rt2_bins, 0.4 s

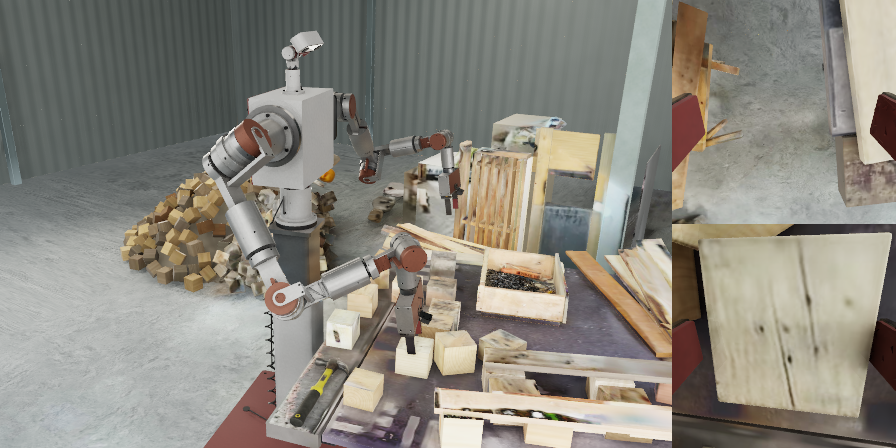R 452 -274 92, 12 13 -98, 1 -99 -13, 84. L 428 662 170, 16 -3 -99, -17 -99 0, 84. Base. Head 0 57. Camera 684 -1696 950, -29 89 -34, 95 31 0

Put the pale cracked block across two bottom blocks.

0 128 132 127 122 128 126 0 128 128 128 128 128 128 0 128 128 128 128 128
